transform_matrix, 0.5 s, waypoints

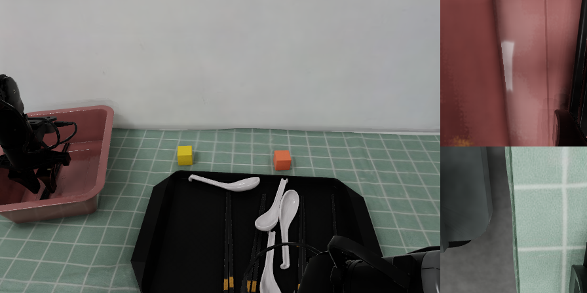R 125 -64 37, 1 -1 -100, 99 -12 1, 5. L 458 398 32, 0 1 -100, 9 -100 -1, 26. Camera 8 30 529, 75 0 -66, -1 -100 -1
right matrix: 0.124 0.992 0.008 0.125 0.992 -0.124 -0.008 -0.064 -0.007 0.009 -1.000 0.037; gripper: 0.005
left matrix: 0.996 0.086 0.003 0.458 0.086 -0.996 0.006 0.398 0.004 -0.005 -1.000 0.032; gripper: 0.026

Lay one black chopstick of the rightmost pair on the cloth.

right matrix: 0.037 0.999 0.005 0.116 0.999 -0.037 -0.013 -0.061 -0.012 0.005 -1.000 0.018; gripper: 0.000
